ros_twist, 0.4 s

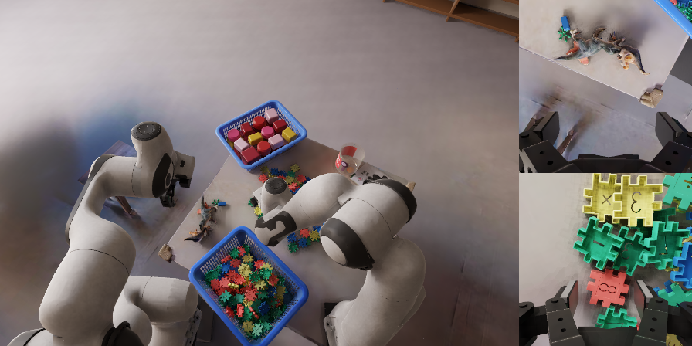R 348 -20 22, -1 0 -100, 64 -77 -1, 51. L 333 306 309, 2 2 -100, -100 4 -2, 85. Camera -119 24 1217, 51 1 -86, 4 -100 1

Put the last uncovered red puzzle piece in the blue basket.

right_twist: {linear: {x: -0.001, y: 0.000, z: -0.001}, angular: {x: 0.00, y: 0.00, z: 0.00}}
right_gripper: {position: 0.051}
left_twist: {linear: {x: 0.000, y: 0.000, z: 0.000}, angular: {x: 0.00, y: 0.00, z: 0.00}}
left_gripper: {position: 0.085}
